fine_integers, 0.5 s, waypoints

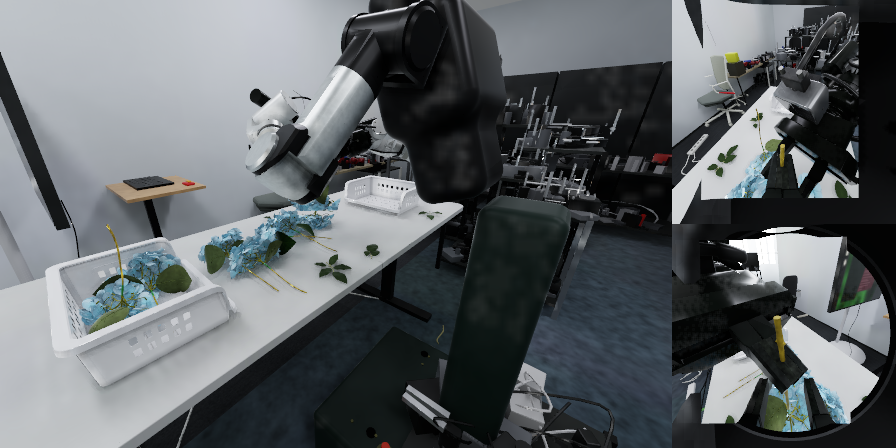R 367 37 332, 41 88 -24, 91 -42 0, 38. L 367 39 374, 31 -89 -34, -95 -31 -5, 0. Camera -301 685 451, 62 -70 -37, -75 -66 0
36721,3734,33171,-17322,-11030,-13546,3831,36656,3854,37378,17134,-12931,12543,6

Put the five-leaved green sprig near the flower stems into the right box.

34509,321,32844,-17348,-11579,-13151,3900,37717,15253,38104,20005,-10164,15057,0
